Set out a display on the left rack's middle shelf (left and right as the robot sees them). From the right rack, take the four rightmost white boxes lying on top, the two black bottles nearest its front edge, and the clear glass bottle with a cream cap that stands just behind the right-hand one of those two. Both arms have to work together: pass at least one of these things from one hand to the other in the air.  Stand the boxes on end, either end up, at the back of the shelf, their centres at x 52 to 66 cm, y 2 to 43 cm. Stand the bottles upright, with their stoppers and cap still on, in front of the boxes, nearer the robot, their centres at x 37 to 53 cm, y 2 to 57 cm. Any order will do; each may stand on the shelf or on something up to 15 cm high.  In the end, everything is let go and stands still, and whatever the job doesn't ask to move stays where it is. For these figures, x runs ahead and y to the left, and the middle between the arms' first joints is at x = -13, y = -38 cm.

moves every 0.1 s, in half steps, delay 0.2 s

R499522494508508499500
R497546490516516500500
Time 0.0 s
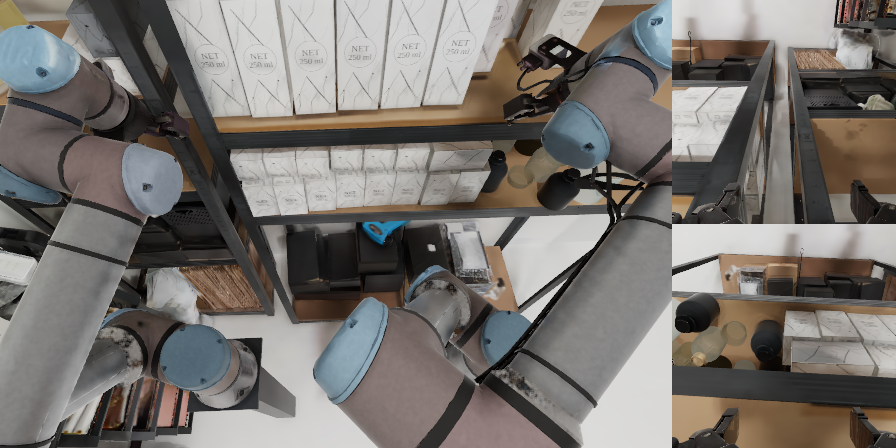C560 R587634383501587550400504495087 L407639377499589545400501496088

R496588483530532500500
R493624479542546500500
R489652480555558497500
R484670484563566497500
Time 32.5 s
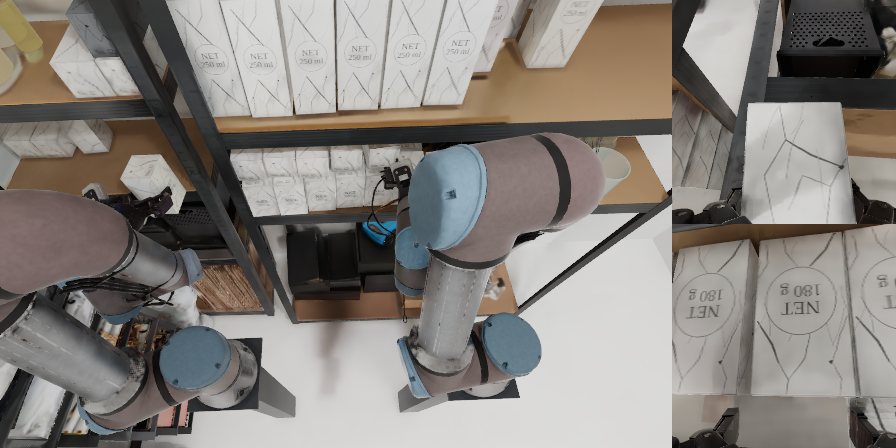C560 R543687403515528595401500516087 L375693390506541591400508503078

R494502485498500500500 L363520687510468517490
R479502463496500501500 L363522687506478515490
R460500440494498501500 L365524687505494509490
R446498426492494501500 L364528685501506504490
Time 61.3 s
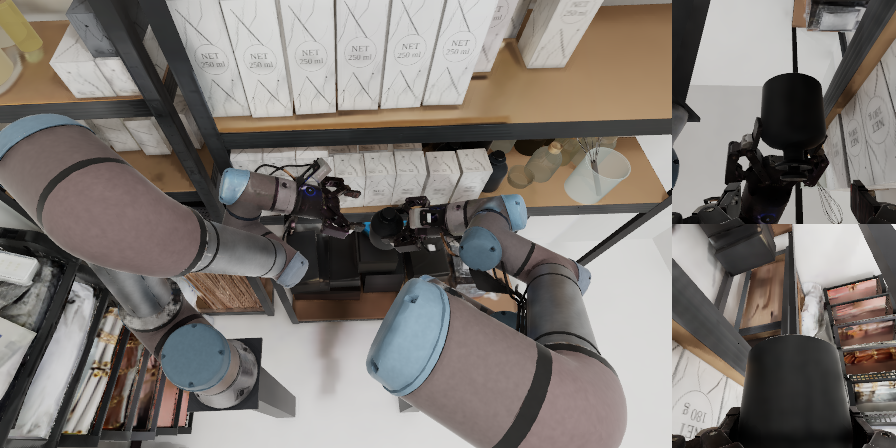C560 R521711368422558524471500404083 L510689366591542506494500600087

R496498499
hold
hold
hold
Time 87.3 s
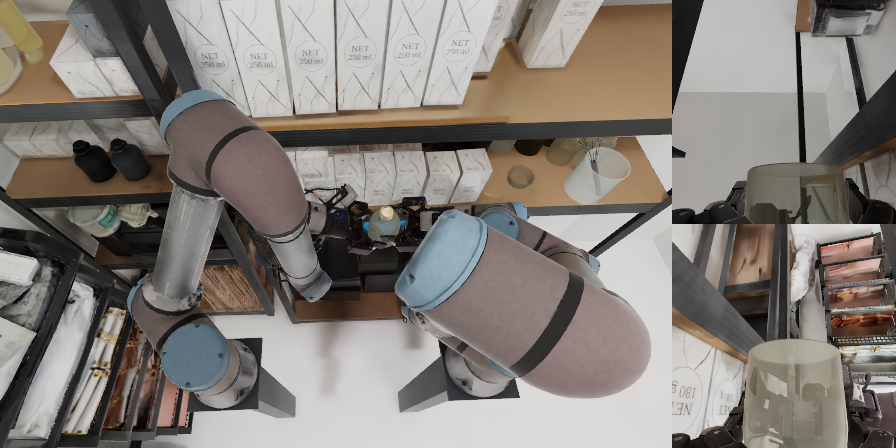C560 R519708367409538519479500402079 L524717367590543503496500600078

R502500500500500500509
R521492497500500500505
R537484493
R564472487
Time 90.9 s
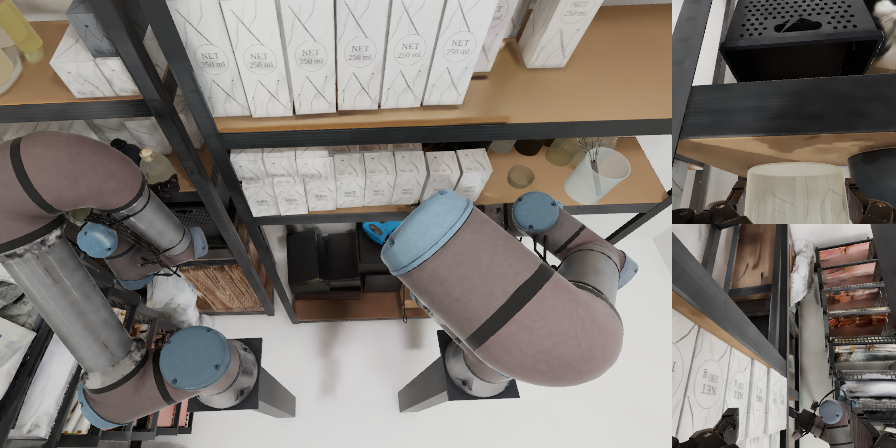C560 R534702364409538520479500402087 L368713415505543590400500506078

L503528523
L502520512
L501512506
L500508502
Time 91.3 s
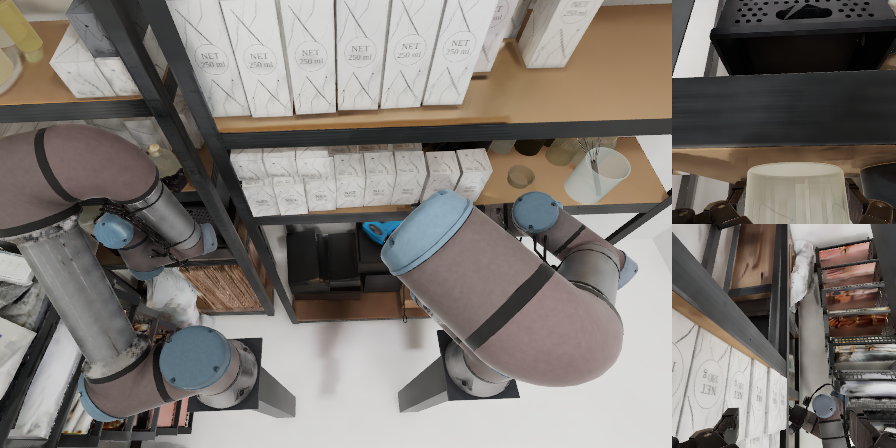C560 R534702364409538520479500402087 L369717421502543590400500503078

L500504502
L500504500
hold
hold
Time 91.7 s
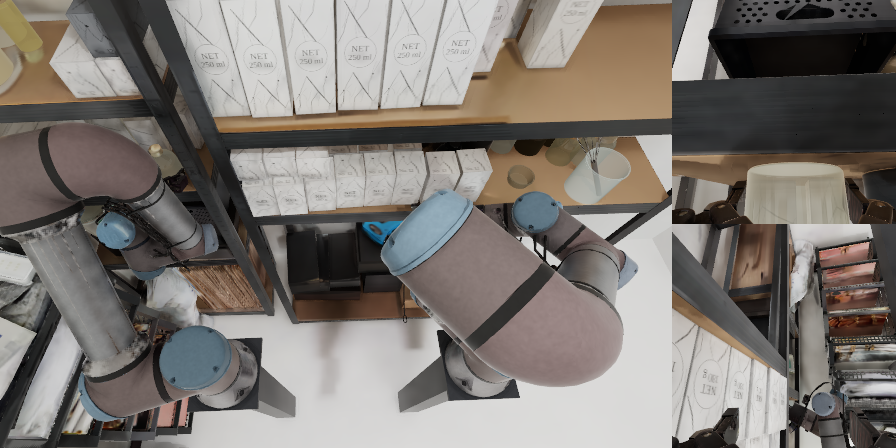C560 R534702364409538520479500402087 L369717422502542591400500502078

hold
L498504500500500500514
L498504500500500500510
L498504498500500500510
L498502498500500500510
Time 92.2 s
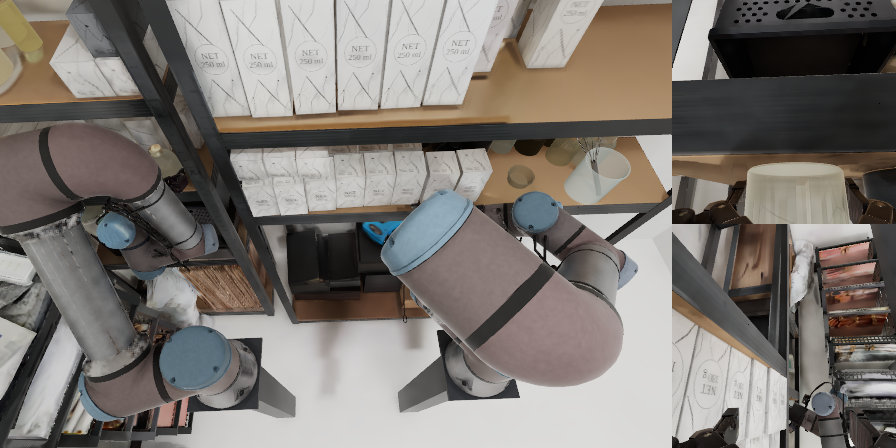C560 R534702364409538520479500402087 L369717422502542591400500502078

L498490469500500500507
L498474443
L497456403
L495438372
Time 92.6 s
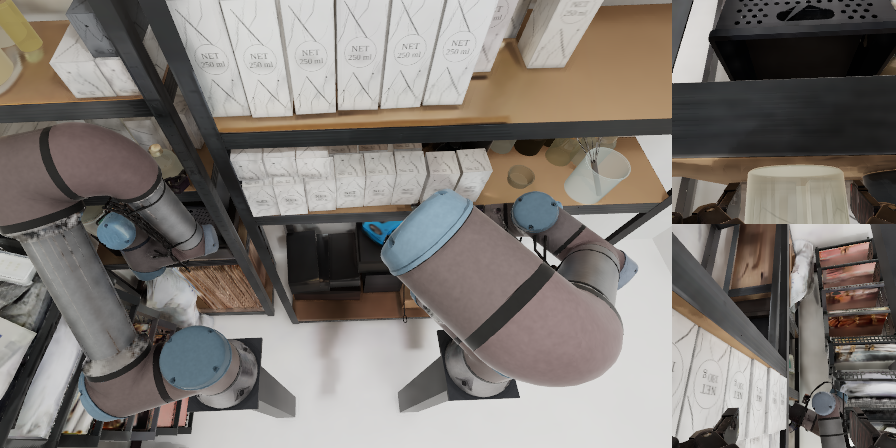C560 R534702364409538519479500402087 L369718421502542591400500503087

L497442378
L497448393
L498464423
L499476447
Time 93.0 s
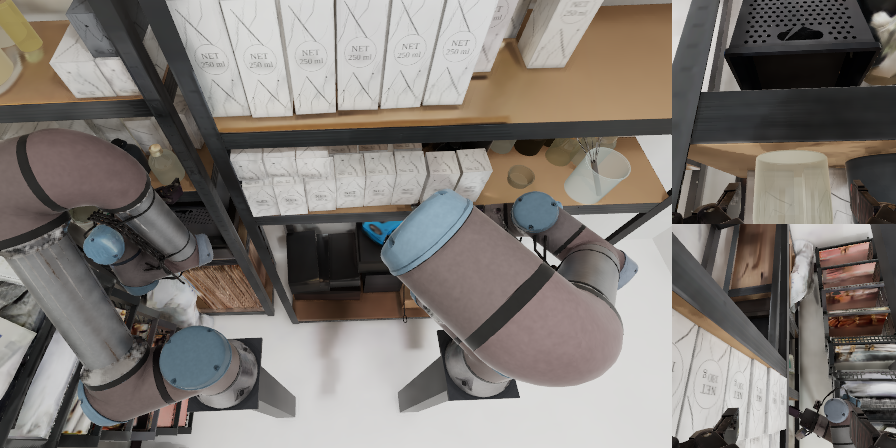C560 R534702364409538519479500402087 L369712408502542591400500503087

L498486469
L498492482
L499496492
L499498496
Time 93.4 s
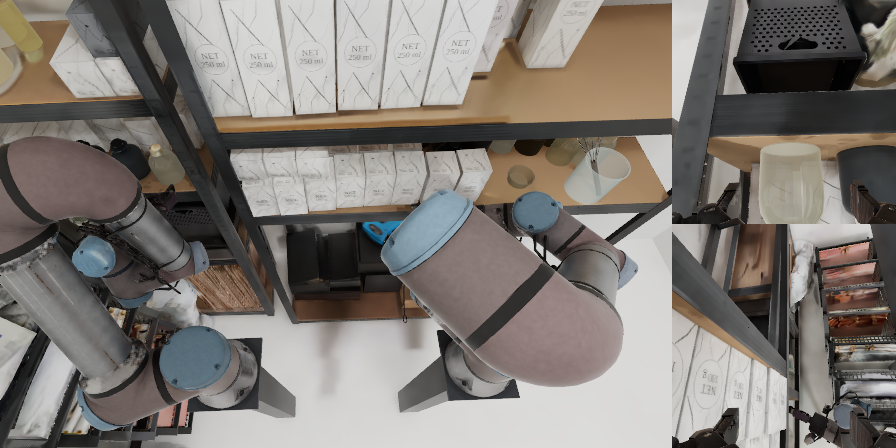C560 R534702364409538519479500402087 L369708401502542591400500503087

hold
hold
hold
hold
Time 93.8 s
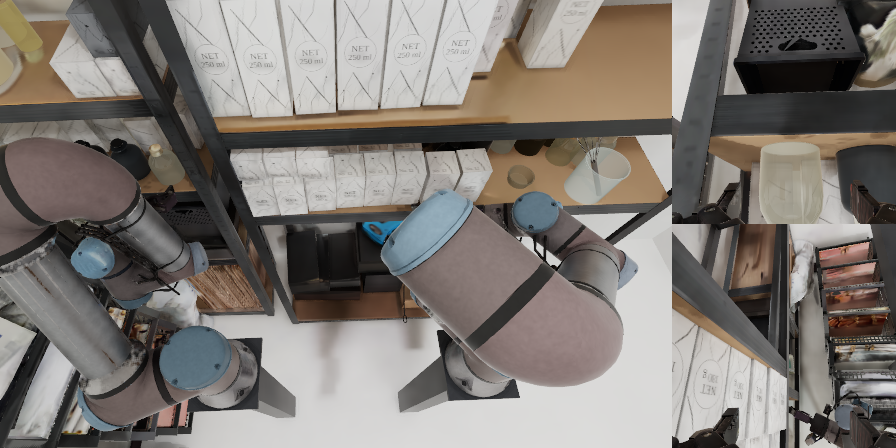C560 R534702364409538519479500402087 L369708400502542591400500502087

hold
hold
hold
hold
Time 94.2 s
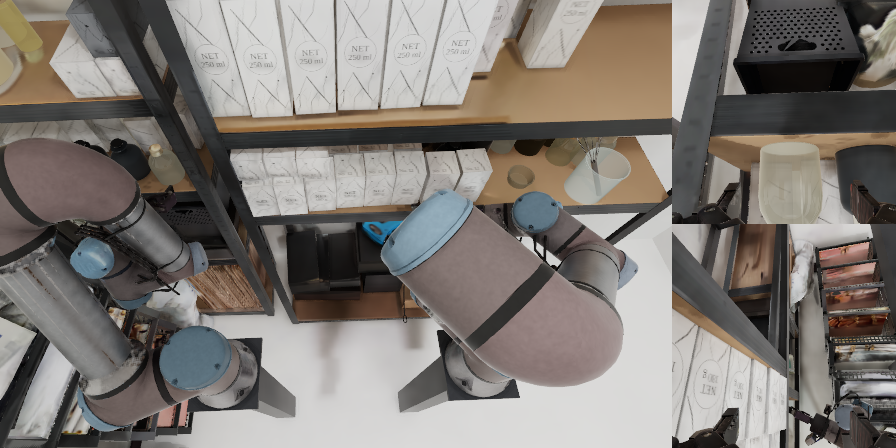C560 R534702364409538519479500402087 L369708400502542591400500502087

hold
hold
hold
hold
